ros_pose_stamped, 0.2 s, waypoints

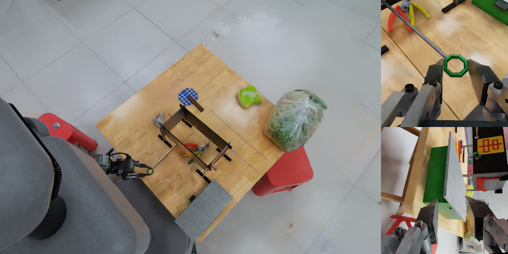R 115 -256 60, 70 67 -26, 19 18 97, 35. L 179 97 99, 59 -52 -61, -66 -75 0, 29. Camera 171 -177 1111, 26 28 -93, 73 -68 0
right_pose: {position: {x: 0.1154, y: -0.2562, z: 0.0603}, orientation: {x: 0.311, y: 0.729, z: 0.561, w: 0.238}}
right_gripper: {position: 0.0348}
left_pose: {position: {x: 0.1789, y: 0.0970, z: 0.0988}, orientation: {x: 0.840, y: -0.315, z: 0.412, w: 0.157}}
left_gripper: {position: 0.0286}

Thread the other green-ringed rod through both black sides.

right_pose: {position: {x: 0.1154, y: -0.2561, z: 0.0602}, orientation: {x: 0.311, y: 0.729, z: 0.561, w: 0.238}}
right_gripper: {position: 0.0358}
left_pose: {position: {x: 0.1848, y: 0.0974, z: 0.0986}, orientation: {x: 0.841, y: -0.314, z: 0.411, w: 0.158}}
left_gripper: {position: 0.0000}
